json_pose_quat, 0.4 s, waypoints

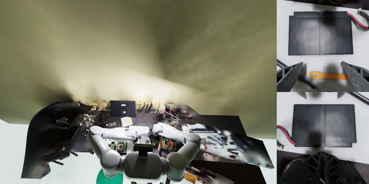R 323 -76 34, -8 32 -94, 97 24 0, 0. L 285 63 35, 7 -27 -96, -97 -25 0, 78. Camera -126 6 1315, 67 4 -74, 5 -100 -2
{"right": {"position": [0.323, -0.076, 0.034], "rotation": [0.132, -0.607, -0.777, -0.106], "gripper": 0.000}, "left": {"position": [0.285, 0.063, 0.035], "rotation": [0.084, 0.782, -0.608, 0.110], "gripper": 0.078}}

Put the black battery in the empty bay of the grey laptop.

{"right": {"position": [0.320, -0.074, 0.026], "rotation": [0.133, -0.605, -0.778, -0.106]}, "left": {"position": [0.287, 0.061, 0.029], "rotation": [0.085, 0.780, -0.609, 0.113]}}
